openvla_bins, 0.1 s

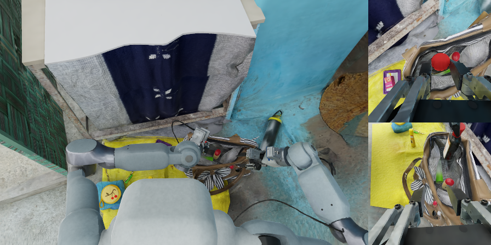R 234 167 1230, -64 16 75, 12 -94 31, 38. L 86 90 1272, 25 -8 96, 88 43 -20, 28. Camera 1483, 1 -42 -91

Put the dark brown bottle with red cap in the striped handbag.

128 128 128 128 128 128 94 128 128 128 128 128 128 25
